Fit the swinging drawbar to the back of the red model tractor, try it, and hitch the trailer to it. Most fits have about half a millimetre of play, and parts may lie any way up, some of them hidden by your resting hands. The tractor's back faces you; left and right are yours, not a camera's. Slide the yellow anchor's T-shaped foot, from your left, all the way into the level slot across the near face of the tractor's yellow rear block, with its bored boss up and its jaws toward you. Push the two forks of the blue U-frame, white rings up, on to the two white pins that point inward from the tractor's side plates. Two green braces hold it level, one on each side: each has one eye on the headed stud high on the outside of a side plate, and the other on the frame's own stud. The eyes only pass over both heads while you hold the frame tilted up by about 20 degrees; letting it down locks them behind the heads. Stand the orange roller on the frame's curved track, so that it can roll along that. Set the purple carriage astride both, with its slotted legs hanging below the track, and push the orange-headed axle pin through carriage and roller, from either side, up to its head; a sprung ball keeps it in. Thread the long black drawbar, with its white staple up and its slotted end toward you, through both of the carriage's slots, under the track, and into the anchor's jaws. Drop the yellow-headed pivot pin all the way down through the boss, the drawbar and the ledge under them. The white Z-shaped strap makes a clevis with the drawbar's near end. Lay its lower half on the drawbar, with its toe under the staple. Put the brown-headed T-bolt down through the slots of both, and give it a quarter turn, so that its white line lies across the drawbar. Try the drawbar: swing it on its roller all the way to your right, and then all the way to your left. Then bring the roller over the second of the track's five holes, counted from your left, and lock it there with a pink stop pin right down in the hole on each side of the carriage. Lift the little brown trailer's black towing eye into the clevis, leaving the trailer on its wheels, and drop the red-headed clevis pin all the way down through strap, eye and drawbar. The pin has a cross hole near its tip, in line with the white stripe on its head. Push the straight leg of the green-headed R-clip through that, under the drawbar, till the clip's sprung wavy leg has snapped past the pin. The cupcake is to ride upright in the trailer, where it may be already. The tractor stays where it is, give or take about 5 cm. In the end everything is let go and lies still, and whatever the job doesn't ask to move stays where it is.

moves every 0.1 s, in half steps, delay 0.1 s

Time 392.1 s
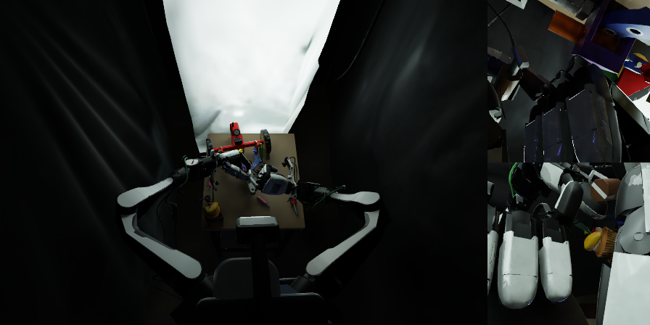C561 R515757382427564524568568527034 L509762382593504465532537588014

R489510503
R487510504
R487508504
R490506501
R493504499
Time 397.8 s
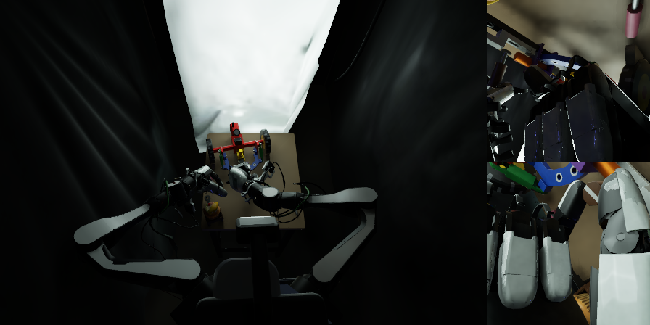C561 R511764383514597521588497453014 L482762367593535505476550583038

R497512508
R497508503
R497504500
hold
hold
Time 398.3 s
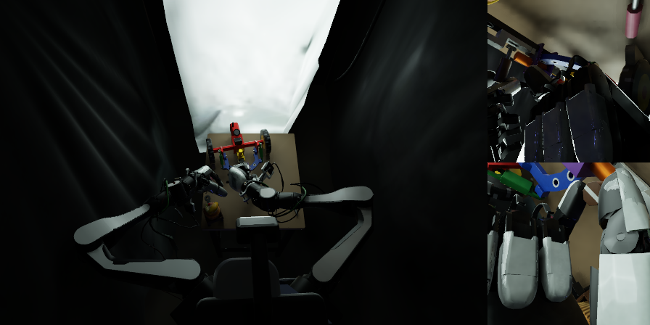C561 R511766384515597522588497452014 L482762367593535505476550583038

hold
R499504496504502499490
R497506491510502496490
R497508491507502496490
R494506491
R493502496
R497498500
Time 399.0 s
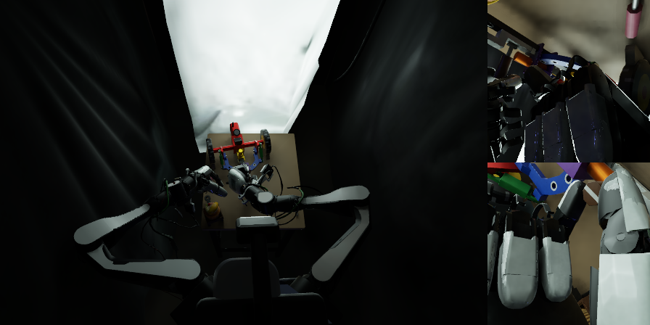C561 R511767383517595525587498450014 L482762367593535505476550583038

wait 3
R503502503
R507504507501498499490
R503506506
R500512500
R500510500
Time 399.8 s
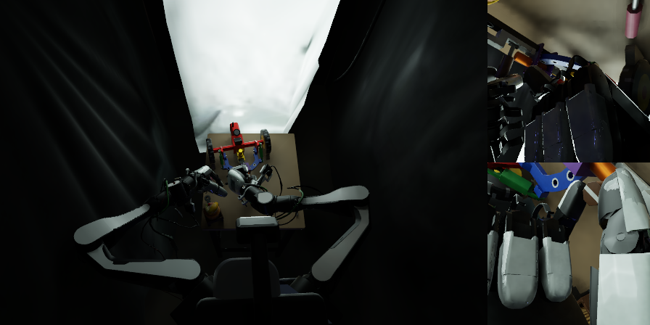C561 R510767384517595527587498452014 L482762367593535505476550583038

R501508499
hold
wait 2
R500506500
R500510500
R500512500
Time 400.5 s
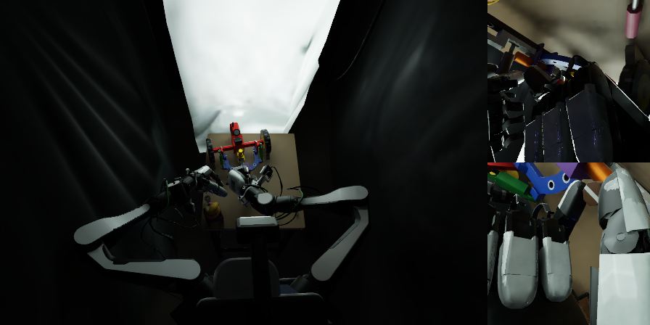C561 R511769384517595526587498451014 L482762367593535505476550583038

R500512500
R500508500
hold
hold
hold
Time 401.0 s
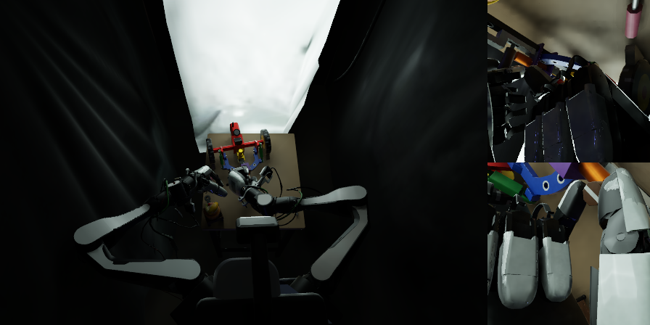C561 R511770384518595526587497451014 L482762367593535505476550583038

R500506500
R500510500
R500514500
R499516499
R500510500
R500506500
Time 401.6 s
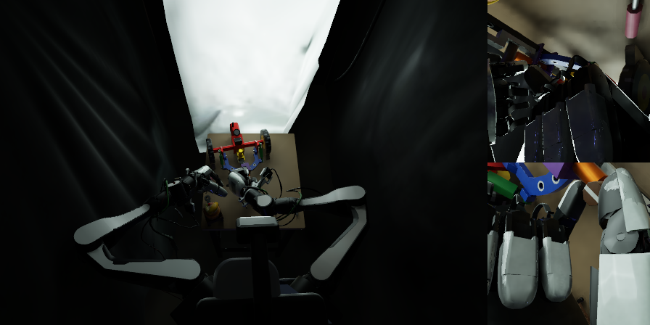C561 R511773384517595527587498451014 L482762367593535505476550583038

hold
hold
hold
hold
R500502497499488501490
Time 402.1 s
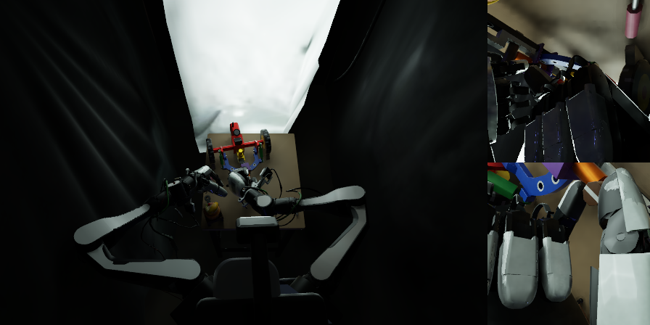C561 R511773384517595527587498451014 L482762367593535505476550583038

R503502497500474500490
R508502500499466499490
R517502506499466499490
R517502506497466500490
R516504504499466499490
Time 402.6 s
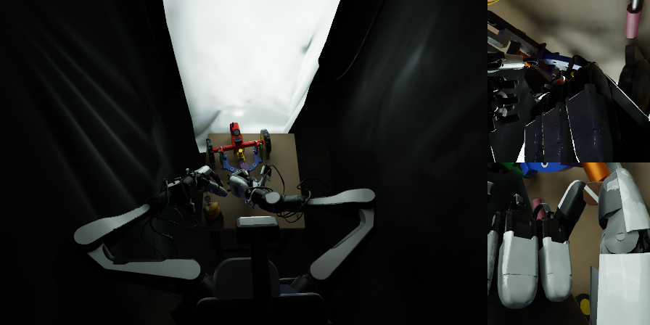C561 R509773383509595531597498478014 L482762367593535505476550583038

R516504504499466499490
R514504503499464499490
R513502504499464501490
R511500506499466501490
R513500507497466500490
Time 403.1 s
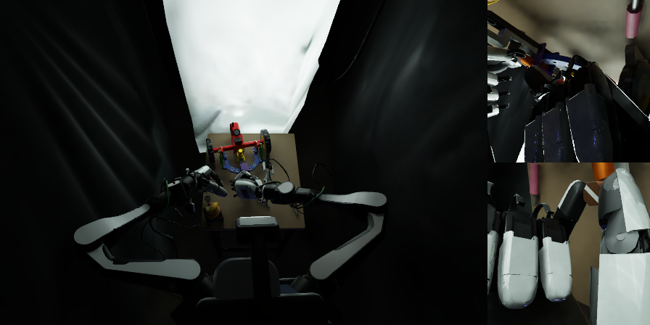C561 R509773383498595532599498514014 L482762367593535505476550583038

R511500506499464499490
R507500504500462500490
R501502501500462500490
R501502501500462500490
R501502504500462500490
